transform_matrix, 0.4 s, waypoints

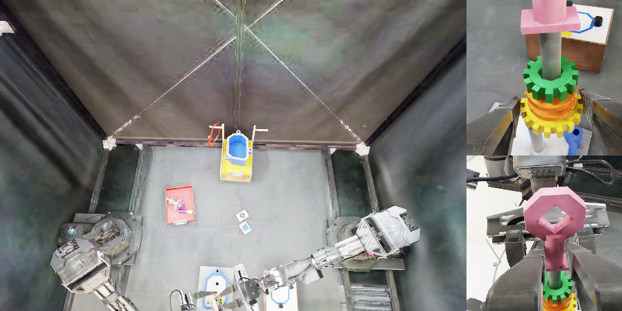R -208 48 221, -36 90 -23, 93 37 0, 14. L -210 57 129, 37 -87 -31, -92 -39 -1, 45. Camera -167 16 1135, 44 0 -90, 2 -100 1
right matrix: -0.083 0.931 -0.356 -0.208 0.218 0.366 0.905 0.048 0.972 -0.003 -0.234 0.221; gripper: 0.014
left matrix: 0.108 -0.922 0.372 -0.210 -0.291 -0.387 -0.875 0.057 0.950 -0.013 -0.311 0.129; gripper: 0.045

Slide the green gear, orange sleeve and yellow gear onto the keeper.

right matrix: -0.081 0.931 -0.356 -0.208 0.217 0.365 0.905 0.049 0.973 -0.004 -0.231 0.209; gripper: 0.000
left matrix: 0.111 -0.925 0.363 -0.212 -0.284 -0.380 -0.880 0.056 0.952 -0.005 -0.305 0.142; gripper: 0.030
